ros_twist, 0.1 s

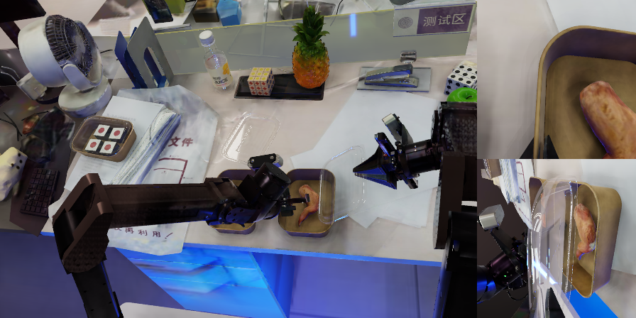R 355 -171 129, 0 91 -41, -4 -41 -91, 5. L 337 -3 31, 57 -16 -81, 1 -98 20, 2. Camera -121 -192 834, 55 31 -77, 18 -95 -24

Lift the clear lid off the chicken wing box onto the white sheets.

right_twist: {linear: {x: 0.005, y: -0.032, z: 0.019}, angular: {x: 0.00, y: 0.01, z: -0.08}}
right_gripper: {position: 0.000}
left_twist: {linear: {x: 0.000, y: 0.000, z: 0.000}, angular: {x: 0.02, y: 0.01, z: -0.02}}
left_gripper: {position: 0.000}
